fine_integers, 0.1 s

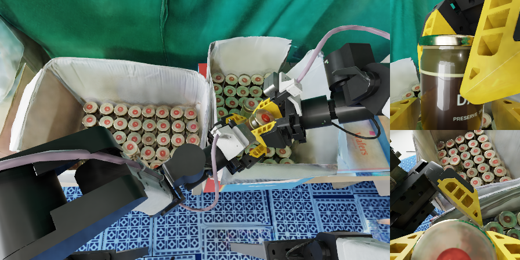R 266 -152 493, 14 80 -59, 95 -28 -15, 48. L 260 -146 461, 52 -85 4, -85 -52 -6, 63. Camera 53 5 888, 46 -5 -89, -5 -100 3
26642,-15219,49348,-19282,-13234,-8342,4783,26041,-14552,46124,15451,-9337,16746,6322

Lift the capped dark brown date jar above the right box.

26714,-15403,49083,-19573,-13098,-8152,4074,26051,-14566,46146,15427,-9323,16764,6252
